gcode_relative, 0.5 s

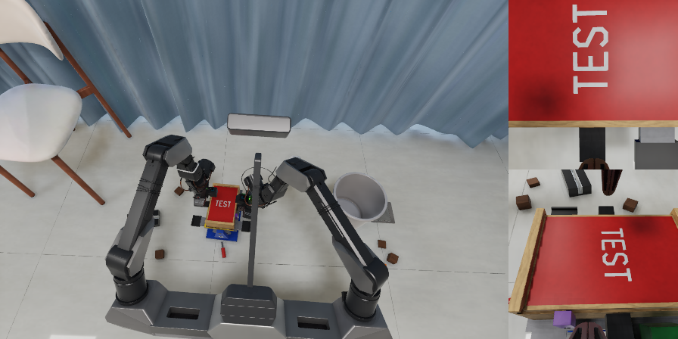R 287 51 200, 3 52 -85, 100 -5 0, 0. L 323 215 189, 0 -1 -100, -100 5 0, 0. Camera -122 -13 1284, 49 1 -87, 6 -100 2

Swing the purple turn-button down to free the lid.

T1 G91 G1 X-8.5 Y9.6 Z-26.9 A-0.4 B0.5 C0.5 S0.0
T2 G91 G1 X-0.1 Y-4.2 Z-7.0
